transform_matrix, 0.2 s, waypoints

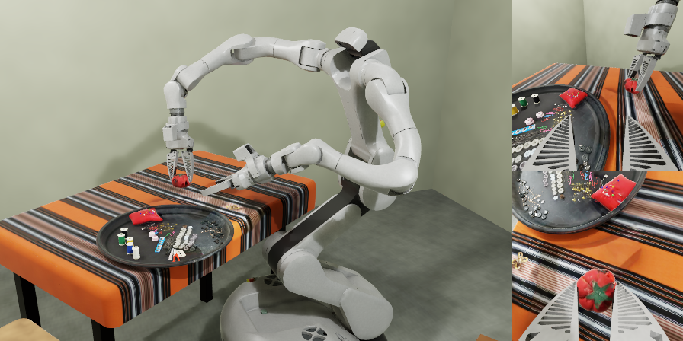R 561 -260 76, 5 28 -96, 80 -59 -14, 62. L 509 -13 125, 62 -64 -45, -71 -70 0, 88. Camera 985 1677 826, -33 -88 -34, -94 35 0
right matrix: 0.600 0.799 0.045 0.561 0.759 -0.586 0.284 -0.260 0.253 -0.136 -0.958 0.076; gripper: 0.062
left matrix: 0.319 -0.713 0.624 0.509 -0.323 -0.701 -0.636 -0.013 0.891 0.002 -0.454 0.125; gripper: 0.088

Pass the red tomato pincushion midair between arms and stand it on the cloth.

right matrix: 0.593 0.804 0.042 0.562 0.763 -0.578 0.289 -0.271 0.256 -0.139 -0.957 0.061; gripper: 0.058
left matrix: 0.319 -0.719 0.618 0.509 -0.326 -0.695 -0.641 -0.014 0.890 0.003 -0.456 0.126; gripper: 0.090
